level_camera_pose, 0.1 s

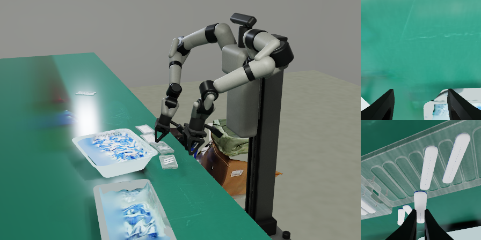R -111 796 1899, -35 93 -5, 6 -2 -100, 7. L 36 679 1518, -25 97 -8, 26 -1 -97, 47. Camera 839, 0 34 94, 100 0 0
R472699725465593495506498400007 L509670629475597492526499403047

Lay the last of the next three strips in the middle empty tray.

R474699726465594498501499400002 L509670629475597492526499404048
